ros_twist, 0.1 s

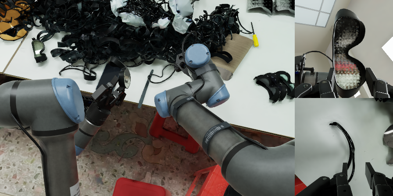R 651 -228 93, 27 -23 -94, 74 -58 35, 30. L 534 80 261, 62 -54 56, -30 50 81, 49. Camera 74 -30 997, 48 2 -88, 6 -100 1

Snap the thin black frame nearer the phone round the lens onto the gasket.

right_twist: {linear: {x: 0.000, y: 0.000, z: 0.000}, angular: {x: 0.00, y: 0.00, z: 0.00}}
right_gripper: {position: 0.030}
left_twist: {linear: {x: 0.000, y: 0.000, z: 0.000}, angular: {x: 0.00, y: 0.00, z: 0.00}}
left_gripper: {position: 0.010}
